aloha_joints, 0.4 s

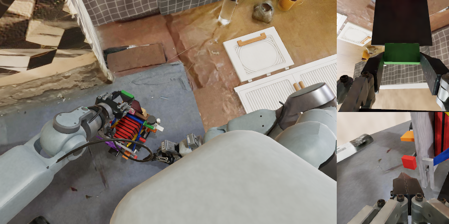R joints -46 44 -57 89 39 24 -6, 245 39 157, 32 88 -35, 89 -40 -21, 0. L joints -24 -36 78 -123 96 -28 12, 418 -16 412, 34 -62 -71, 87 49 0, 44. Camera 98 18 1202, 25 -15 -96, -52 -85 0
[-0.424, -0.625, 1.370, -2.140, 1.676, -0.484, 0.206, 0.43, -0.811, 0.767, -0.994, 1.556, 0.679, 0.411, -0.107, 0.00]

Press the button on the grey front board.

[-0.424, -0.625, 1.369, -2.140, 1.676, -0.484, 0.206, 0.31, -0.784, 0.831, -0.989, 1.502, 0.703, 0.388, -0.128, 0.00]
